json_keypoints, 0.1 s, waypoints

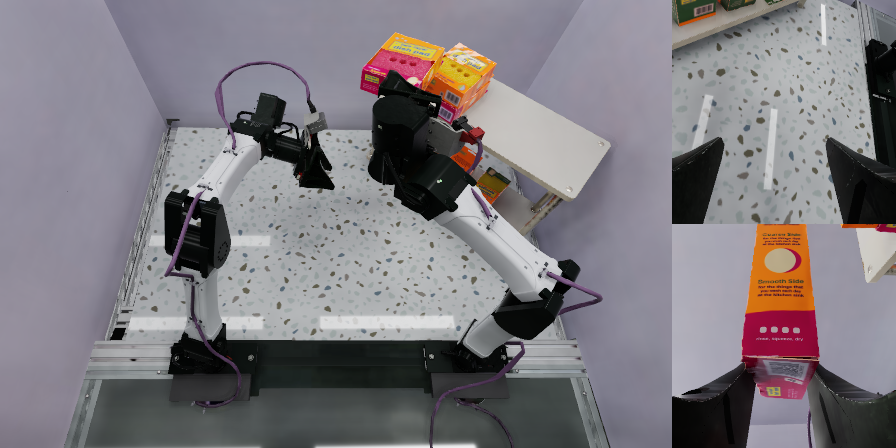R 383 -76 507, 94 -32 -5, -6 -3 -100, 38. L 393 35 226, -6 -94 -34, -92 -7 38, 86. Camera -139 44 962, 47 -3 -88, -1 -100 3
{"right": {"points": [269.5, -36.9, 512.2, 384.6, -74.9, 535.3, 381.1, -76.8, 477.7]}, "left": {"points": [400.9, 147.3, 266.6, 344.3, 30.8, 245.9, 442.1, 38.6, 206.0]}}

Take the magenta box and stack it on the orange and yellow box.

{"right": {"points": [291.9, -53.8, 505.4, 403.0, -101.4, 528.6, 400.1, -103.6, 474.6]}, "left": {"points": [401.2, 147.1, 267.3, 344.0, 30.7, 246.1, 442.4, 38.6, 205.7]}}
